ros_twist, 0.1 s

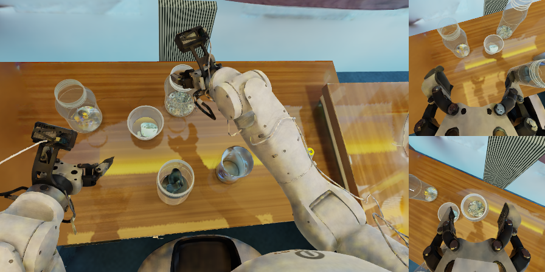R 593 114 216, 67 38 -64, 49 -87 0, 103. L 356 363 223, 78 -18 -60, -23 -97 -1, 120. Camera 153 186 873, 35 -15 -93, -5 -99 14

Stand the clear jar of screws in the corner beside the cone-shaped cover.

right_twist: {linear: {x: 0.017, y: 0.021, z: -0.010}, angular: {x: -0.03, y: -0.02, z: -0.01}}
right_gripper: {position: 0.104}
left_twist: {linear: {x: 0.000, y: 0.000, z: 0.000}, angular: {x: 0.00, y: 0.00, z: 0.00}}
left_gripper: {position: 0.120}
